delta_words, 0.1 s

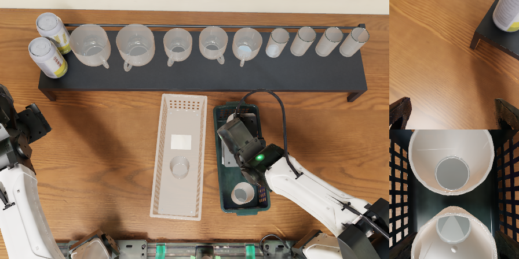R 145 860 233, -1 90 43, 100 -1 5, 62. L -375 708 245, -33 77 54, 85 0 52, 70. Camera 928, 3 95 31, 100 -3 0

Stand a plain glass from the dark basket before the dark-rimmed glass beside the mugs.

R down 8 away 3 tipnear 1 ccw 1 close 22 L right 0 tipaway 0 open 1
